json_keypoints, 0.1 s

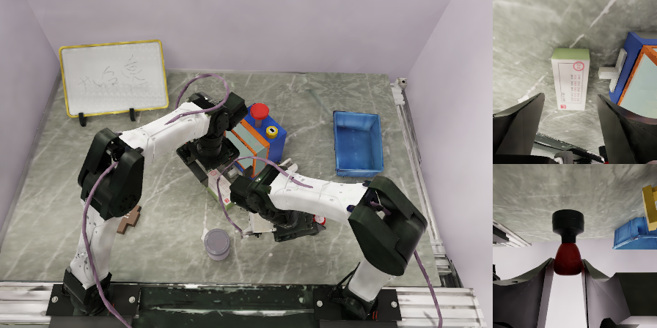R 177 -210 99, 15 -49 -86, 99 15 9, 35. L 316 41 77, 12 11 -99, 67 -74 0, 71. Camera -175 -14 938, 52 -3 -86, 1 -100 4
{"right": {"points": [159.2, -151.1, 201.8, 150.0, -214.5, 96.7, 204.1, -206.3, 101.4]}, "left": {"points": [301.5, 27.5, 195.0, 346.9, 7.5, 76.6, 285.6, 75.0, 76.8]}}

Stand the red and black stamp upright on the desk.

{"right": {"points": [157.9, -161.9, 197.5, 146.2, -229.4, 96.8, 187.1, -223.6, 96.6]}, "left": {"points": [301.5, 27.5, 195.0, 346.8, 7.6, 76.6, 285.7, 74.9, 76.8]}}
